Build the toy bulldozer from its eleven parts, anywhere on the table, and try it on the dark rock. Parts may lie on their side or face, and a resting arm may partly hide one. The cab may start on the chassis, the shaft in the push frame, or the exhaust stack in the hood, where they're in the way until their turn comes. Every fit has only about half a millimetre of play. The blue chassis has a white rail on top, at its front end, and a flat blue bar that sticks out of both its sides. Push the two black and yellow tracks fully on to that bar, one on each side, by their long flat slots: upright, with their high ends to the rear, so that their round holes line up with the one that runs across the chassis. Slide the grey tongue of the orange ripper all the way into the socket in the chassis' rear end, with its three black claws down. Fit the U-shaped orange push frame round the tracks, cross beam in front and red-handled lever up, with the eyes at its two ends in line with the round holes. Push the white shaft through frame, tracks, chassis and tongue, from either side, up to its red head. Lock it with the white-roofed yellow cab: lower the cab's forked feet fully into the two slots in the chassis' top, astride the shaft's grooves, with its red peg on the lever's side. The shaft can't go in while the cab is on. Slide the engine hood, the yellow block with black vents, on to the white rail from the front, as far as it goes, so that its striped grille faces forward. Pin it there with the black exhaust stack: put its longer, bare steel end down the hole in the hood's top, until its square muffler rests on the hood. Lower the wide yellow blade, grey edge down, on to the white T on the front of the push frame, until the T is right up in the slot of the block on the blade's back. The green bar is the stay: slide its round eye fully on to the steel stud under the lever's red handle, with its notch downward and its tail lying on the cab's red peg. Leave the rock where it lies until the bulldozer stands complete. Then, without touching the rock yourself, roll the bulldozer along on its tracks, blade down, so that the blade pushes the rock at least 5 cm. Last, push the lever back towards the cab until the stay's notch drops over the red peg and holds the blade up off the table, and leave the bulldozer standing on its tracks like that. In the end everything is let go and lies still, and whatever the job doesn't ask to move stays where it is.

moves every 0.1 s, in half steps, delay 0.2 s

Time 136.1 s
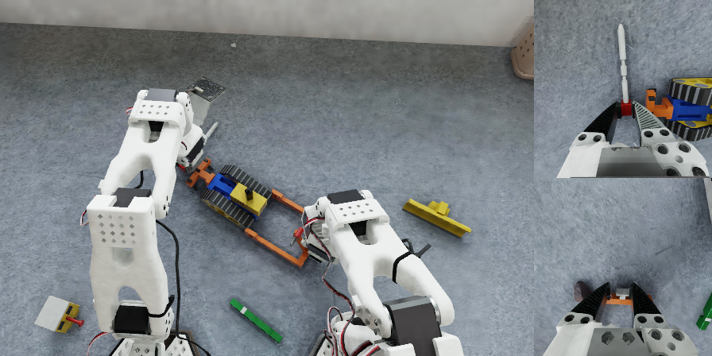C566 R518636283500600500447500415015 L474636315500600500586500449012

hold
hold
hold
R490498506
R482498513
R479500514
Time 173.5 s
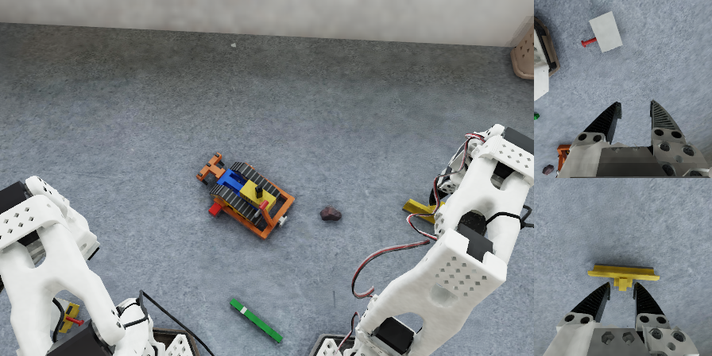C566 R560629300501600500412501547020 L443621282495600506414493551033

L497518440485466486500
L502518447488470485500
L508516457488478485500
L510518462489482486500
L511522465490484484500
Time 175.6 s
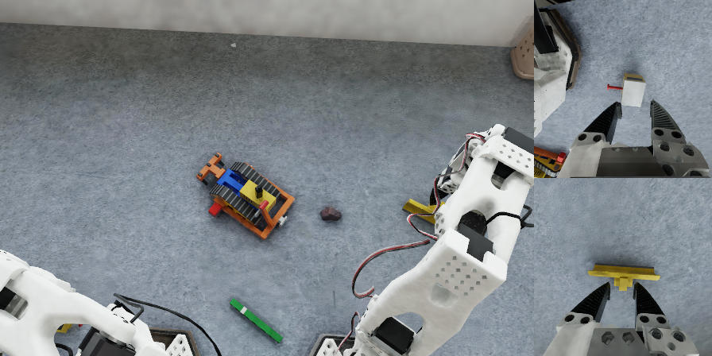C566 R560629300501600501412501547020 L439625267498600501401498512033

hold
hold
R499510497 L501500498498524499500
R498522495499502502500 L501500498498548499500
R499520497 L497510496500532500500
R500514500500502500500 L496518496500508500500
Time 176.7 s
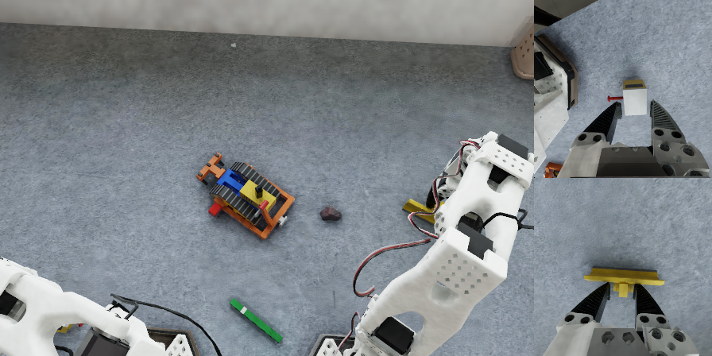C566 R561633300502600501412501548020 L439629266501600500406501533033

R491498504503498499494 L497504501
R493496505501498498482 L494500504
R496496504501498498485 L488498505503500504500
R498498504501498498491 L489496504502500505467
R496498503501498498491 L492496503502500505467
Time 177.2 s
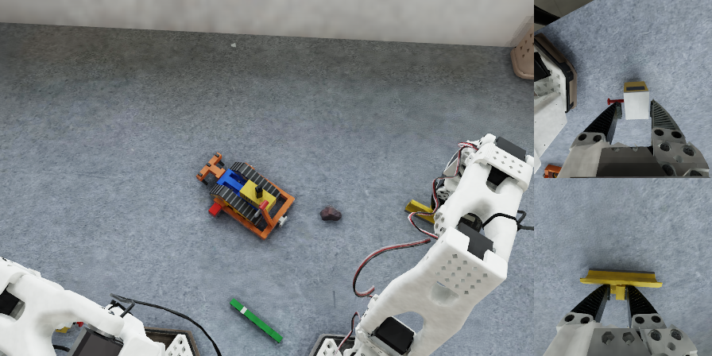C566 R560634299501600501413501549009 L440630266502600499406502533033

R496498503501498498491 L495498502503500504476
R498496504 L495498502503500504476
R498498504 L495498502501500503476
L494496504
L495498502
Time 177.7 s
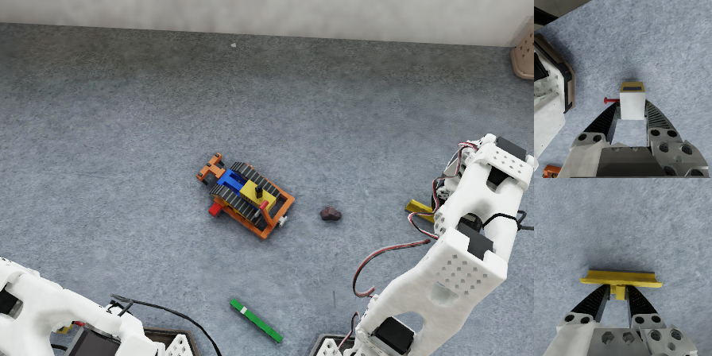C566 R560633300502600501413501549009 L439630266501600499406502533025

L496498503
L496498503
hold
hold
hold
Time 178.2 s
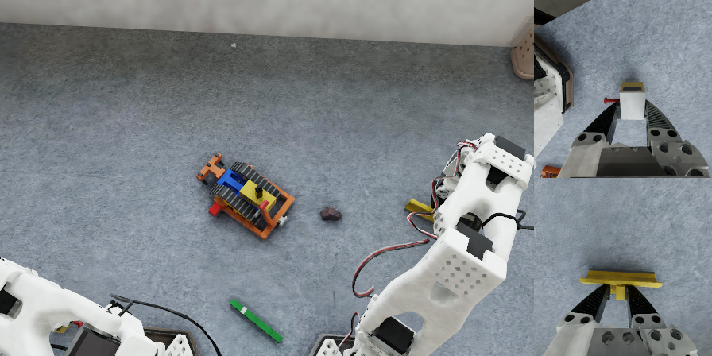C566 R560633300502600501412501548009 L438630266500600500406500533025

R504488497 L500490500
R507476495 L503480499
R478480504500488500491 L504458509499510497490
R449490517500474500491 L503438521500518500490
R443496516499472502491 L499442524501518503490
R444496510499472502491 L504466531500524500490
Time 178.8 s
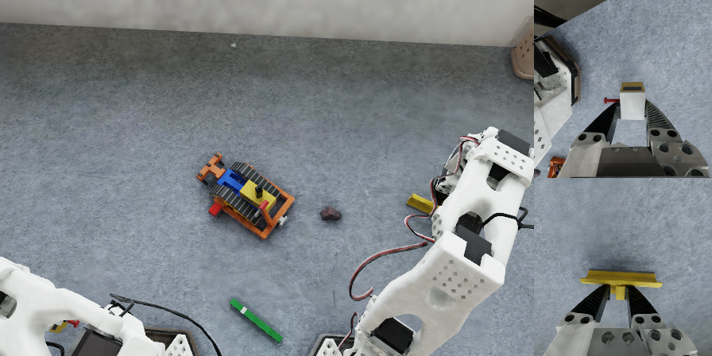C566 R556630302503600503409501541009 L439623267503600498407503537025

R437492509500468500491 L509484540499532497490
R450494506500474500491 L509492531499524497490
R451494500500474500491 L512496535500524500490
R438492498500468500491 L513498545500532500490
R452494498500474500491 L510500534500524500490
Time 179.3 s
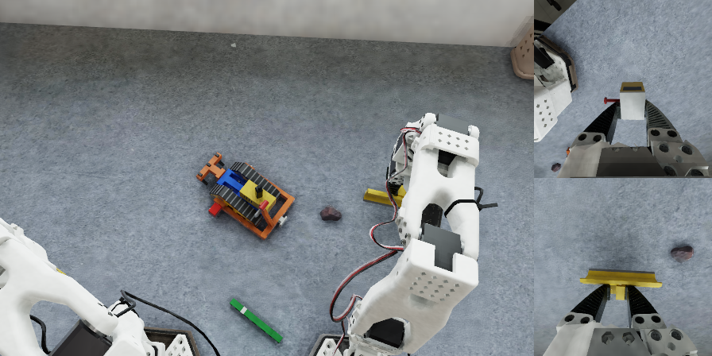C566 R542628304502600503402501519009 L440617276501600499417501556025

R455494495500476500491 L517500533500524500490
R440492490502468501491 L525500544500534500490
R454494493502474501491 L517500533502524501490
R459494484498476499491 L520500530502524501490
R445492477497468501491 L532498543500532500490
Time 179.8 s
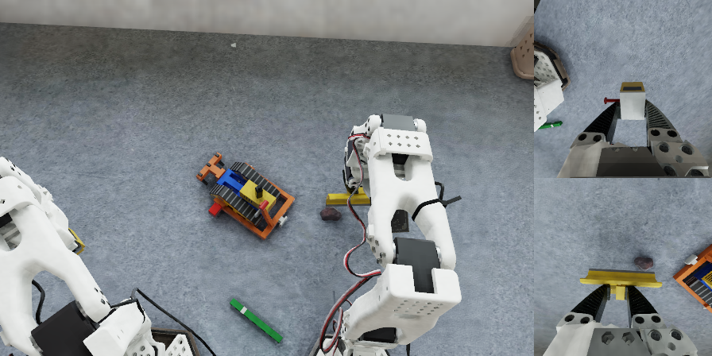C566 R528626303501600505400501494009 L443617285501600499432502573025

R458494481496474500491 L524500532500526500490
R462494478498476499491 L529500528498524499490
R450492470500466500491 L544500533496534498490
R464496478496446498491 L531498522498550499490
R490500493496436498491 L509500505498556499490
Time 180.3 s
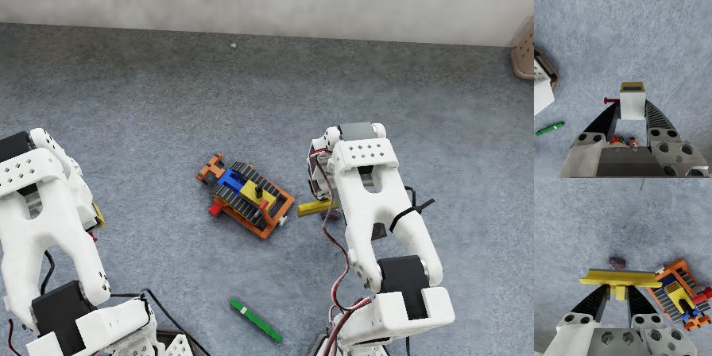C566 R515624298499600507405501469009 L451617294500600499453501588025

R501502498497434496491 L524500514498550499490
R502500501497434496491 L547500531498542499490
R488498489496452498491 L562500533498542499490
R473496478498470499491 L563500532498540499490
R468496470498474499491 L567498527500540500490
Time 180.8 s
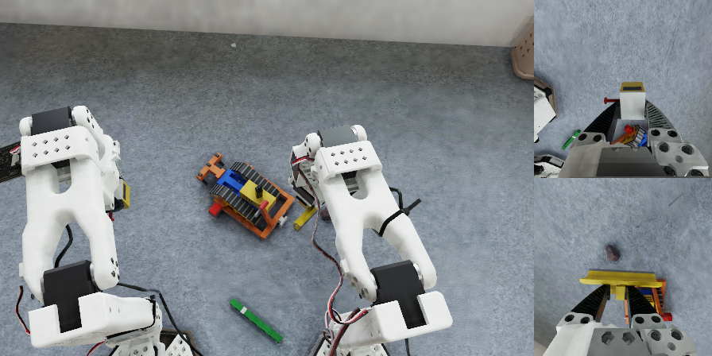C566 R513624297498600506435503424009 L459617300500600499493501600025

R471494469498476499491 L569494523500540500490
R483496480496486498491 L571496515502536501490
R497498492496494498491 L572498512503534499490
L572500509504534500490
L562500506505530498490
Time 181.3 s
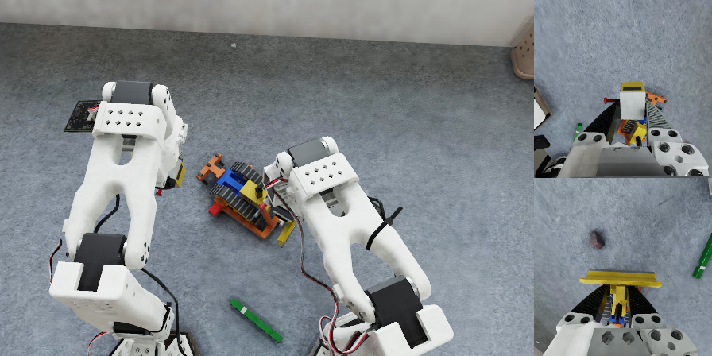C566 R507622292497600505447503415009 L476617306500600500527500596025

L547500504505522498490
L539506497500516500490
L534508495495516502490
L530510495495514502490
L523506494495510502490
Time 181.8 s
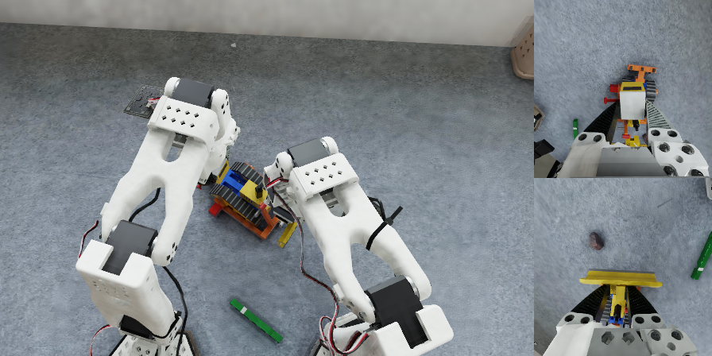C566 R507622291498600505448503415009 L488618307500600501546499589025

L517506493495508502490
L509508496495504502490
L505512498495502502490
L505510498
L505510498
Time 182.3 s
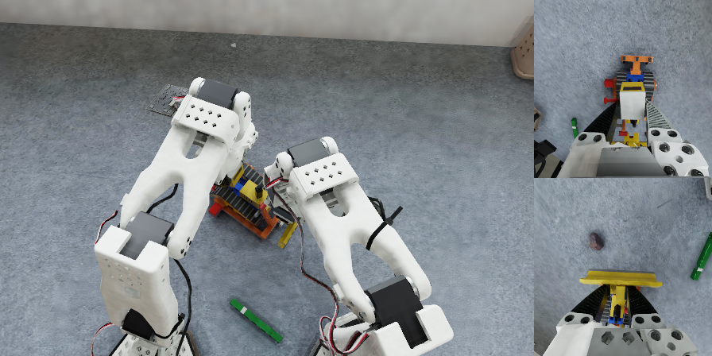C566 R507622291498600504448503415009 L491620306499600497550503587025

L505510498
L504508497
L503506495
L503504495
L503502495
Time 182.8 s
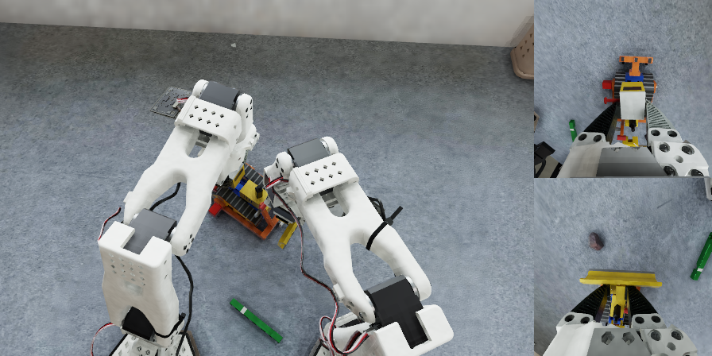C566 R507622291498600504448503415009 L491621307499600498550503587025

L503500495
L503502495
L502502496
hold
hold
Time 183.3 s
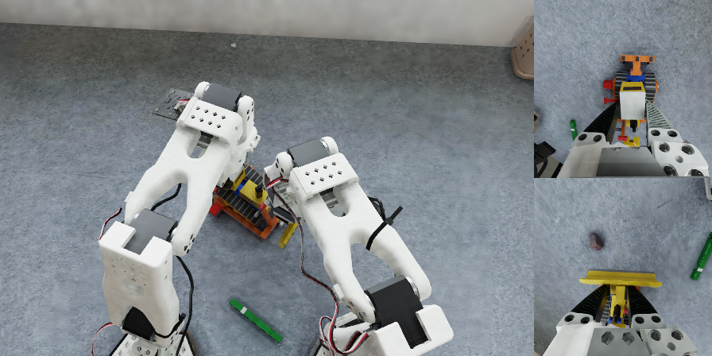C566 R507622291498600504448503415009 L491622306499600497551503586025

hold
hold
L504500502497512501490
L506502505497522501490
L506500505498518499490
L503496504500506500490
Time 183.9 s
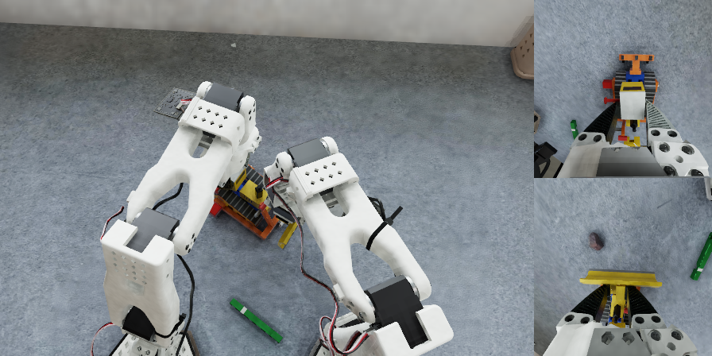C566 R507622291498600504448503415009 L492622307498600495556505583025

hold
hold
hold
hold
L497502501
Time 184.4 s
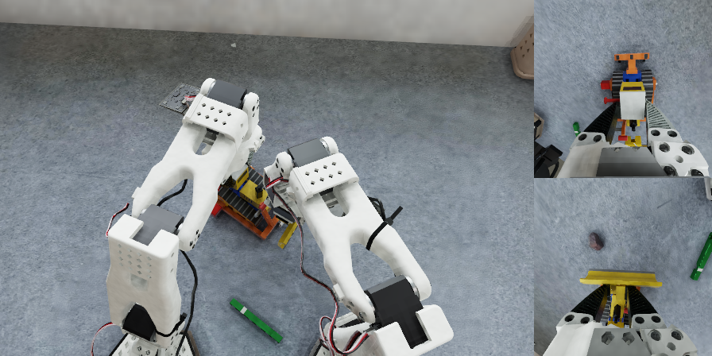C566 R507622291498600504448503415009 L492622307498600495558505582025

L494506504
L494508504
L495508502
L497508501
L497506501
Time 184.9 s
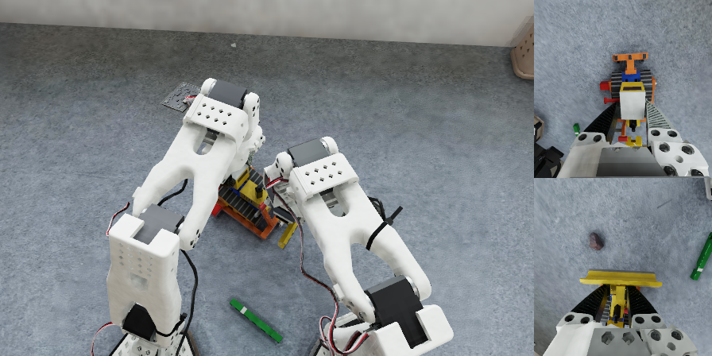C566 R507622291498600504448503415009 L492623307498600495559505580025

L497504501
L497506501
L496506503
L496504503
L500508500
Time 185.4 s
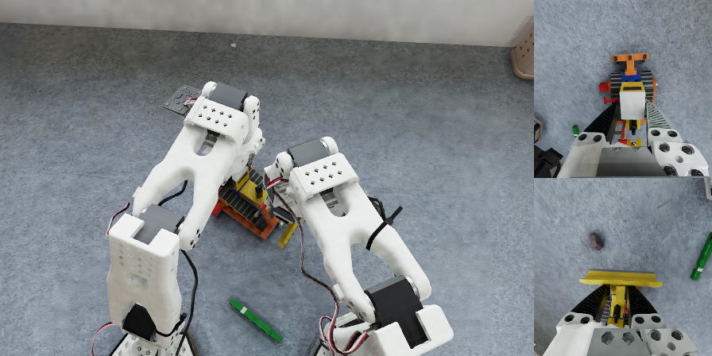C566 R507622291498600504448503415009 L492624307498600496559505580025

L503510499500496500490
L501512498
L500512500
L500508500
L500506500
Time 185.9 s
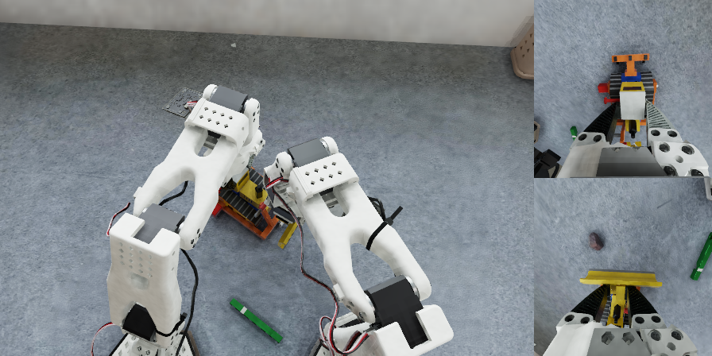C566 R507622291498600504448503415009 L492626307498600495558505581025

hold
hold
L502506501500502500490
L502512501500504500490
L502510501
L500508500
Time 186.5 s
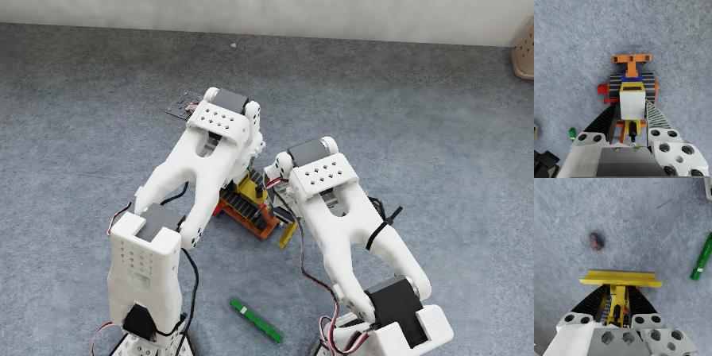C566 R507622291498600504448503415009 L492627307498600495559506581025

L500508500
L502508501
L502504501
hold
hold
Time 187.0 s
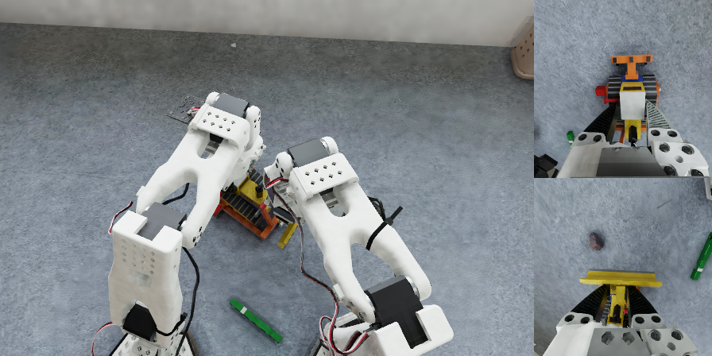C566 R507622291498600504448503415009 L492628307498600495559506581025

hold
R500512500504510502491
R498520499504520502491
R498520499504520502491
R497510501504512502491
R497508501
R499510502
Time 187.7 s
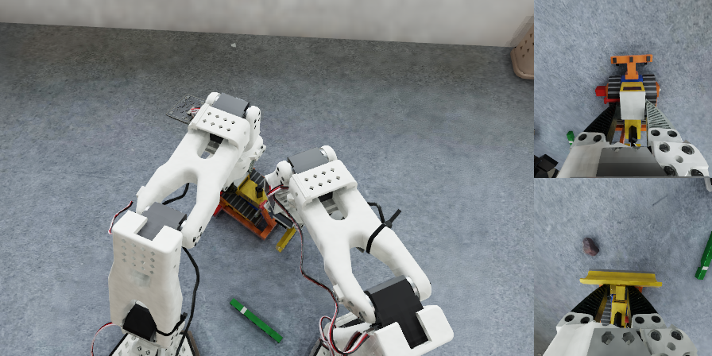C566 R507626291498600504440502420009 L493628307498600495559506581025

R498514499500500500491
R497514501
R497512501
R498508499
R498504499
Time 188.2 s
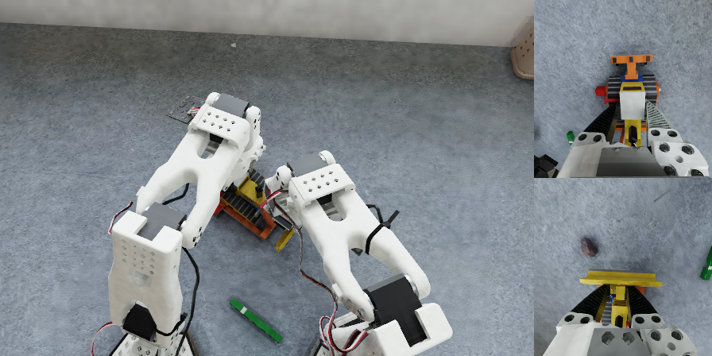C566 R507628291497600506440503420009 L493628307498600495559505581025

hold
hold
hold
hold
R498506499
R498508499
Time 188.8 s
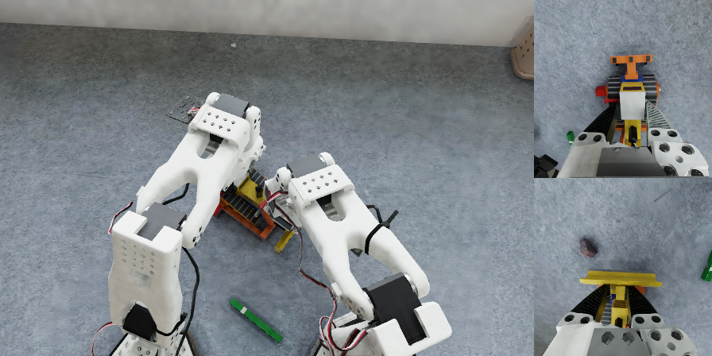C566 R507628291497600506440503420009 L493628307498600495559505581025

R497506501
R496504503
R498504504
R499506502
R499506502
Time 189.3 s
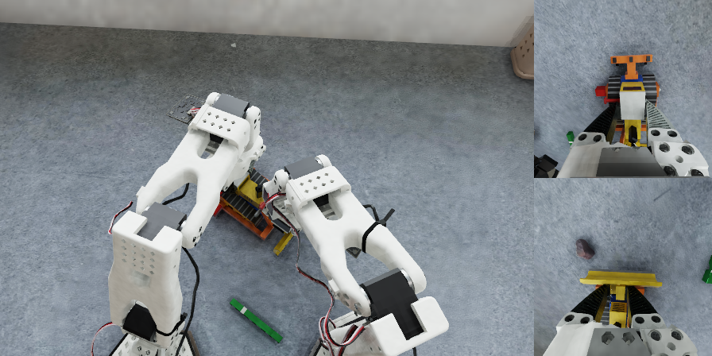C566 R507630291498600505440502420009 L493628307498600495559505580025

R499506502
R500510500
R500512500
R500508500
hold
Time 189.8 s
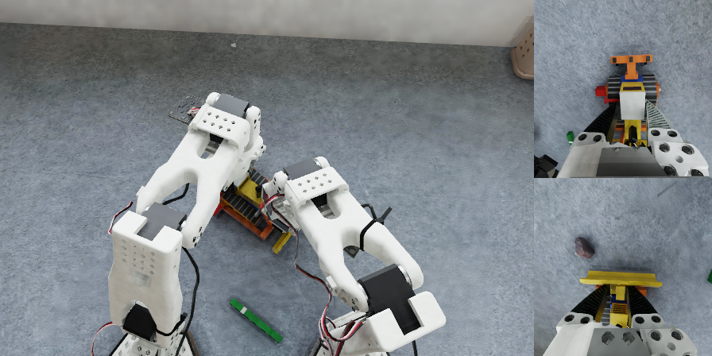C566 R506632291497600506440503420009 L493628307498600495559505580025

hold
hold
R501502503
R504502504
R503504504
R504506502
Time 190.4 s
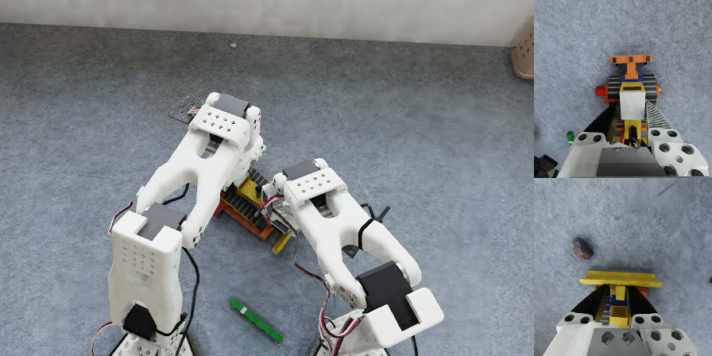C566 R506633291498600505440503420010 L493628307498600495559505580025

R504508502
R502508501
R501506503
R502504501
R502504501
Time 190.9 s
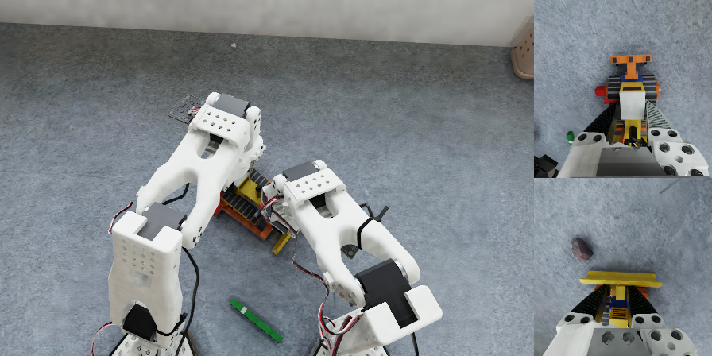C566 R506634292497600506440503420010 L493628307498600495559505580025

R502504501
R502504501
R502504501
hold
R496496503502500501514 L497496501500498500514
R492490503504500502506 L494490504501498498507
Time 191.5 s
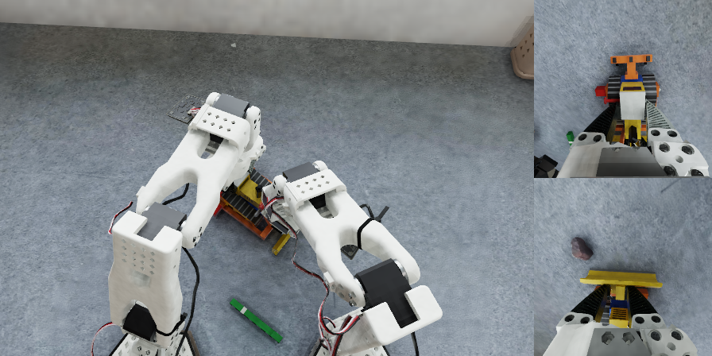C566 R506634292497600506439503420010 L493628307498600495559505580025

R498490504502500501506 L494490499500498500507
R504490504 L490494493496498503500
R503478504 L493480496499498502500
R502464501 L495464502
R523456503500512500500 L497474505
